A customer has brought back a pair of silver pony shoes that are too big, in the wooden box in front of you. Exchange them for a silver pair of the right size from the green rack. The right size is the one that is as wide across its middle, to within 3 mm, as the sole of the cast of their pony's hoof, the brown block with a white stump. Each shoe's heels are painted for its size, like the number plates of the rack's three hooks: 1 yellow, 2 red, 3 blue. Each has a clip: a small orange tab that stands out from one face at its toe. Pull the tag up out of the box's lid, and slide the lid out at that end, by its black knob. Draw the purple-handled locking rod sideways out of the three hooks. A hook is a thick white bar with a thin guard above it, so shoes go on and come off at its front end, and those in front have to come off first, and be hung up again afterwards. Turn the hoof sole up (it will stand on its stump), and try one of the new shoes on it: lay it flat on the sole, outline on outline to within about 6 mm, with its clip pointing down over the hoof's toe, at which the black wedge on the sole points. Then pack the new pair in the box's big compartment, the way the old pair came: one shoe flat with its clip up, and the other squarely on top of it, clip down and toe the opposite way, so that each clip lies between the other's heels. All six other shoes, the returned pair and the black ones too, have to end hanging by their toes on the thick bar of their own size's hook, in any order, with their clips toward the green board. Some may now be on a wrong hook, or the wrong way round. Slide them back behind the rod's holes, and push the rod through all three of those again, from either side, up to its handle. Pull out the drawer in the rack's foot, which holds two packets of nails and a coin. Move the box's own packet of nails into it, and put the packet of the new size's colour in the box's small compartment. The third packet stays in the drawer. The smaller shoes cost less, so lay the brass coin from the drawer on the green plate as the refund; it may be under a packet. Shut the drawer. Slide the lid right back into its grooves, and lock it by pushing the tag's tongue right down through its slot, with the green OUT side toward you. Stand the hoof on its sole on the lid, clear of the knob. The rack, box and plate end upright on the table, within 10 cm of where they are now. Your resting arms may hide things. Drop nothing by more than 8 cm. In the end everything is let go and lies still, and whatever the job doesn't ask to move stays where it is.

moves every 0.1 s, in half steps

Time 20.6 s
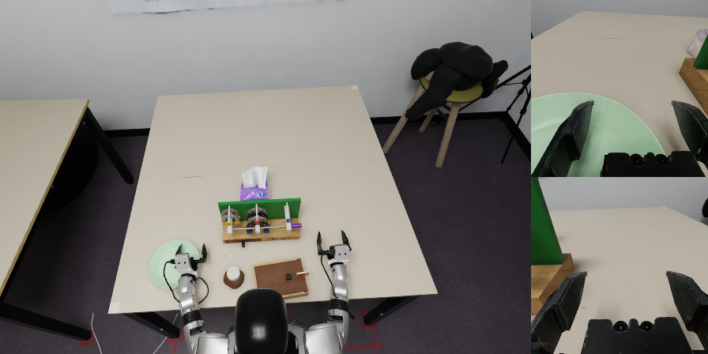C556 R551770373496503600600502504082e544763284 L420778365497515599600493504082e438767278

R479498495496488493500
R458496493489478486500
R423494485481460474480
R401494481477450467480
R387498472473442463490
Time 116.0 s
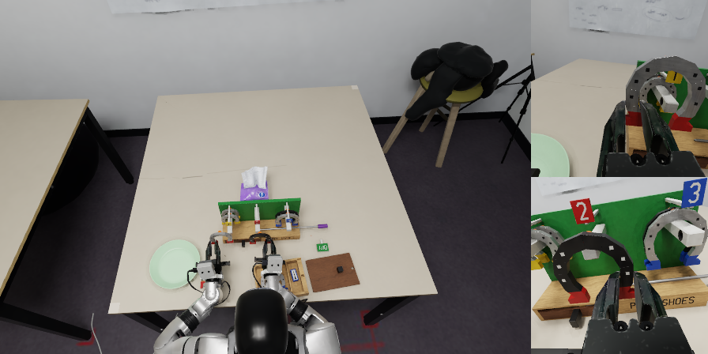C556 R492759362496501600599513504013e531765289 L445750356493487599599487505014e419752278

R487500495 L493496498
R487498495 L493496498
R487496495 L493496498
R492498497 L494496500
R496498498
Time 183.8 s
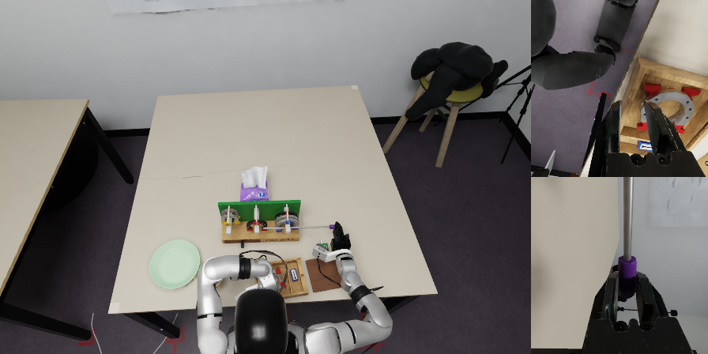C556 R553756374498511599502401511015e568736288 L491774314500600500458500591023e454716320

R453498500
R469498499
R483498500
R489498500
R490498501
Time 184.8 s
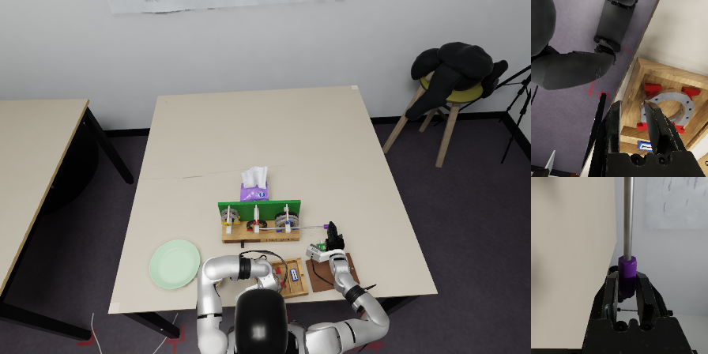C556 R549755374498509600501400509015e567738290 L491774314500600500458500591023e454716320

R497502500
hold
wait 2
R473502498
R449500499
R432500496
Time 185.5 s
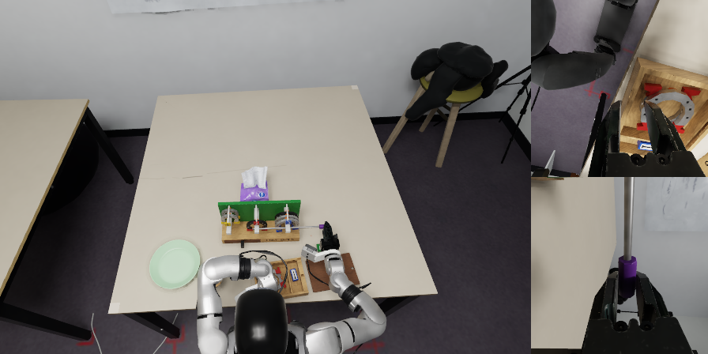C556 R543755375498509600501400509015e565740291 L491774314500600500458500591023e454716320

R427500495
R427502495
R429502496499502499490
R439502494
R448502495
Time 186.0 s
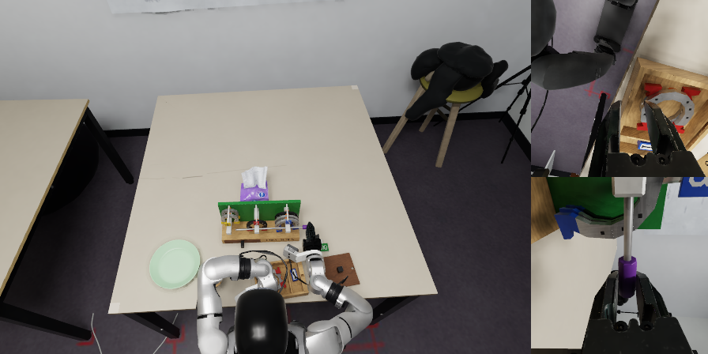C556 R528755374499509600501400509015e558745298 L491774314500600500458500591023e454716320

R458502496
R463500496
R466500496
R466502496
R473502498
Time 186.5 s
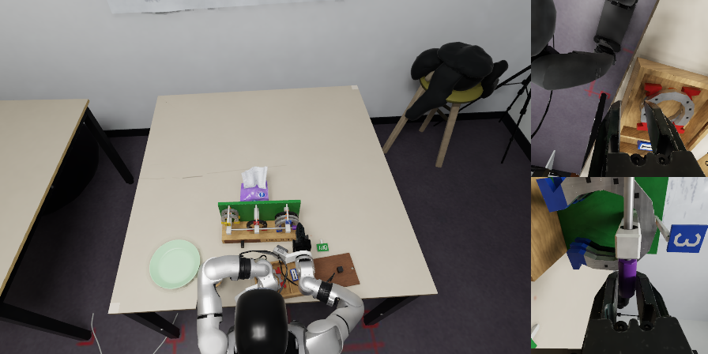C556 R520755374498510600501400510015e553747302 L491774314500600500458500591023e454716320

R479502498
R490500498
hold
R496500498
R496500498
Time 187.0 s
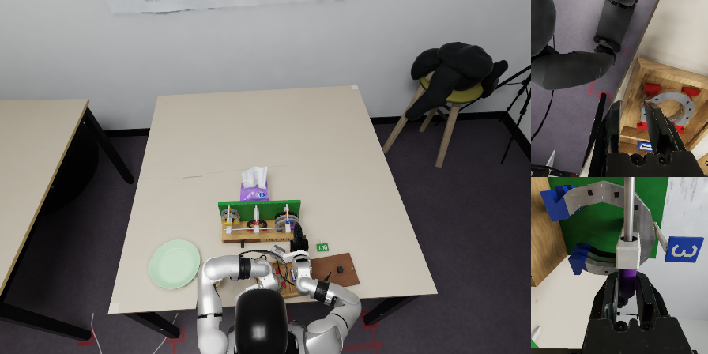C556 R518755374499509600500400509015e552748303 L491774314500600500458500591023e454716320

R496500498
R496500498
hold
hold
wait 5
R497502500501500501517 L498498504497486494500
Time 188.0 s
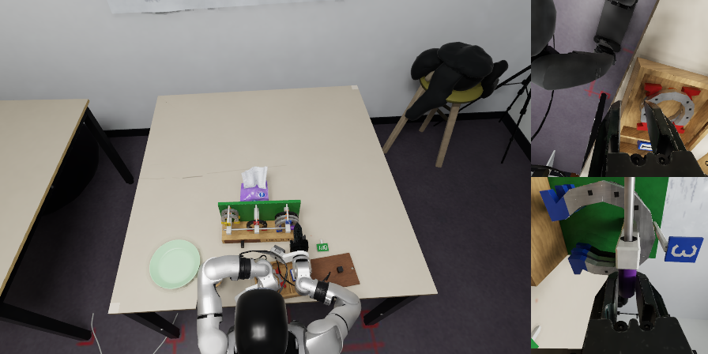C556 R518755374499509600500400509016e552748303 L491774315500600500457500590023e453717319

R497500500501500501517 L496498510495472486500
R507498485500500500512 L495494515488454476500
R529494472500506497500 L495492518484444469500
R528492457 L495490524484436466500
R525492451501502499500 L498490524484434463500
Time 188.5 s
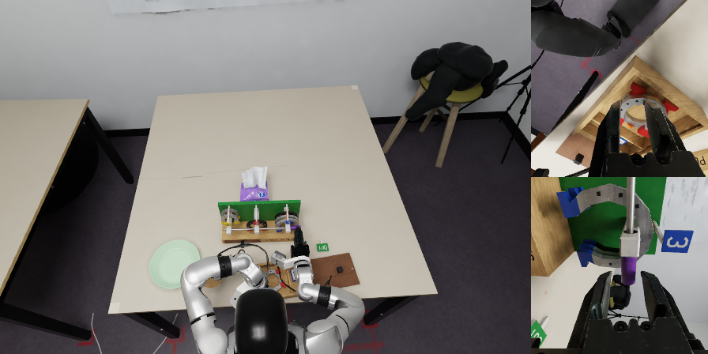C556 R519756368497511599500401511030e555747300 L487774320520598494426519565023e439720316

R543492459 L502490526484434463500
R560492467 L505488528484434460500
R584490492 L505488531484434460500
R594490515 L503486533484434460500
R584490525 L503486533482434461500
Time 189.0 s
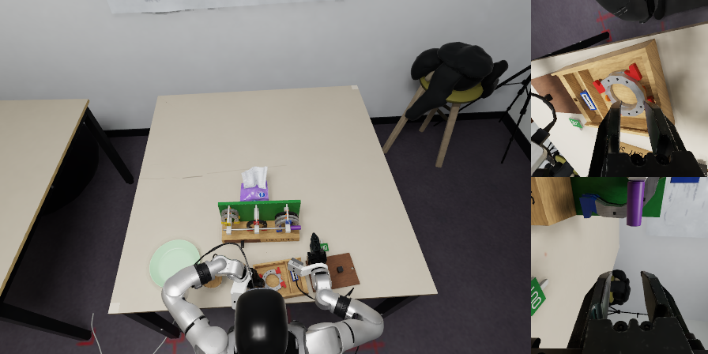C556 R534756363497511599499401511030e565743289 L485774326548588500413547515023e426725308

R567488524 L501484533482434461500
R539492515 L499484534482434461500
R527496508 L498484535482434461500e470524460
R517498503 L498484535484432460500e474524461
R517500503 L496480540485432461500
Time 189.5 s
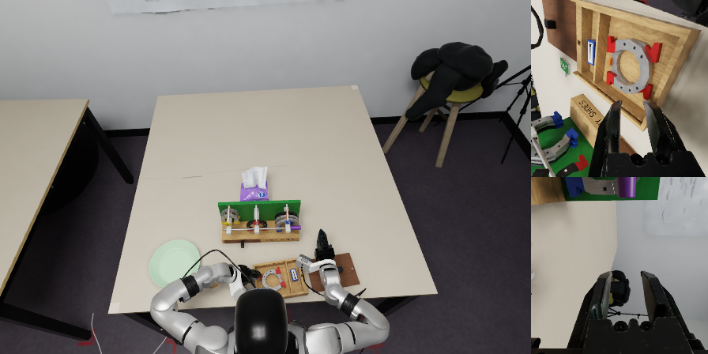C556 R539755366496510599501400510030e567740287 L483773333565573519435567464023e419729299

R518500502 L493478542487432463500
R518500502 L492482538485432461500
R513500502 L489488538484430460500
R507500502 L489488538484430463500
R506500500 L488492539484430463500
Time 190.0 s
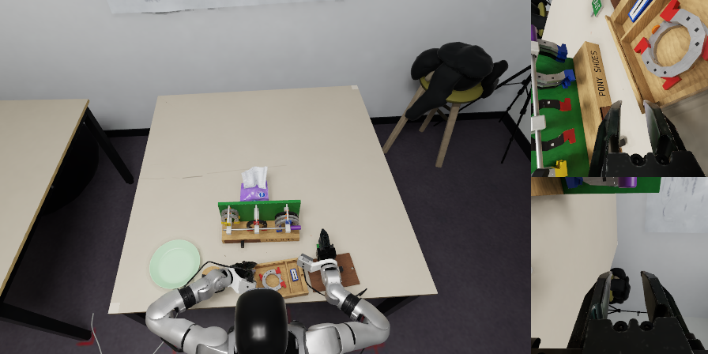C556 R540755366498510599500400510030e567739287 L480772341566558547484572432023e416733294

R503500500 L485494539484430463500
L485498536484432463500
L482498536484432463500
L481500535484432463500
L478502535484432463500e523562495
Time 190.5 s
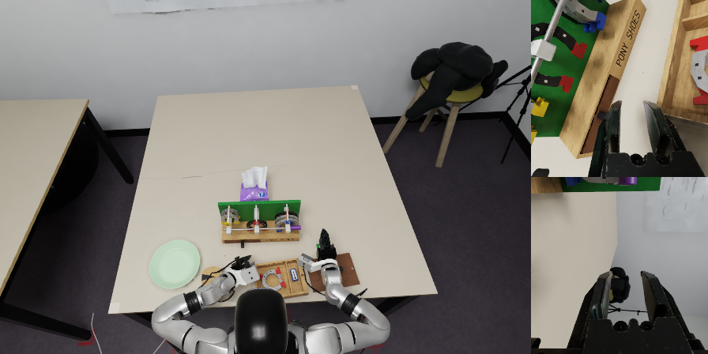C556 R541755366498510599500400510030e567739286 L477773348550550571542558430023e419741293

L477504533484432463500e531568492
L471502536485430461500
L465502539487430463500
L465508536485432461500
L465512533485432461500
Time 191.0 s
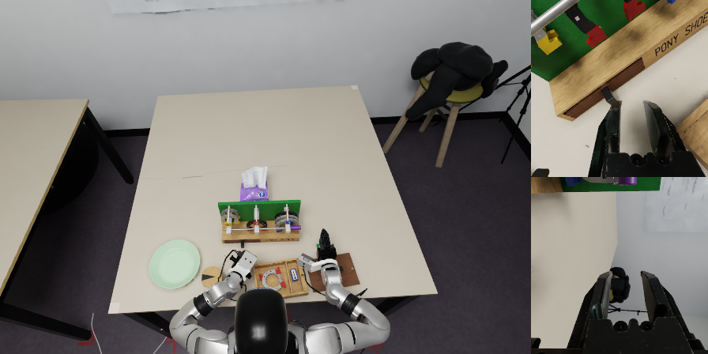C556 R541755366498510599500400510030e567739286 L473776355523550584586529459023e428756292

L465516530485432461500
L468518525485436464500
L471518522485442467500
L477512516491456476500
L483510511495470483500
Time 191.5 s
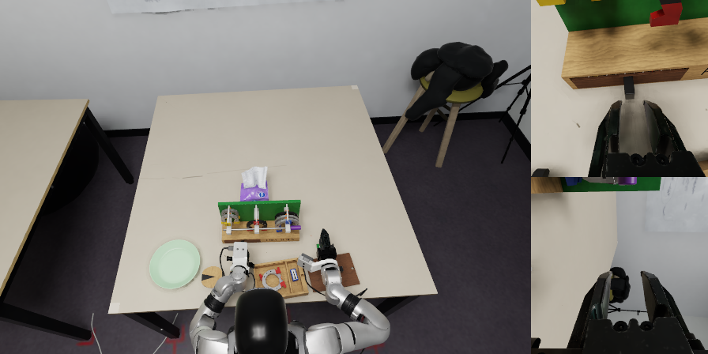C556 R541755366498510599500400510030e567739286 L468780360499556583600504499023e439763291

L493502504497484491500
L501498501502494496500
L506496500
L506494500
L509494497
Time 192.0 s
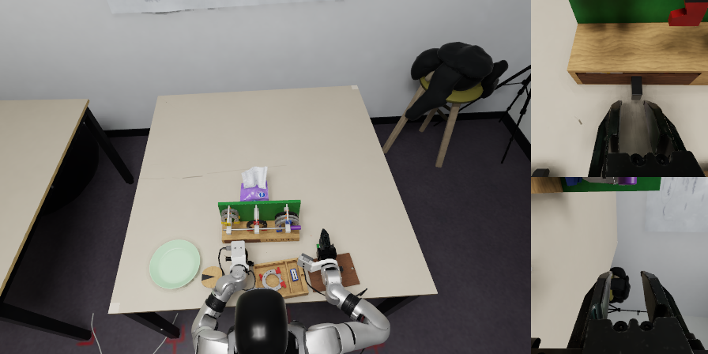C556 R541755366498510599500400510030e567739286 L466781361496558582600500505023e441764291

L509494497
L507494499
L504498499
hold
hold
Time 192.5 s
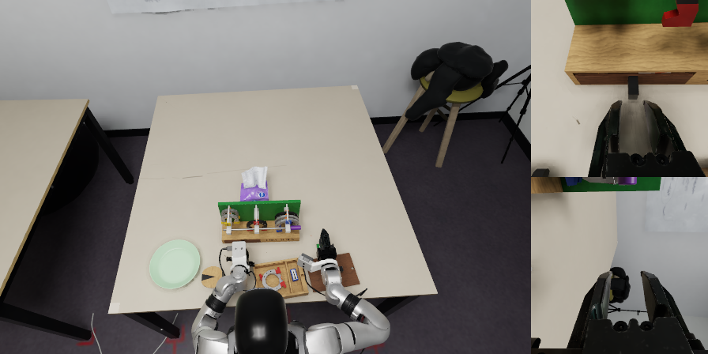C556 R541755366498510599500400510030e567739286 L467781360497557582600501503023e441764291

hold
hold
L500508514
L499518528
L499524534
L498522530
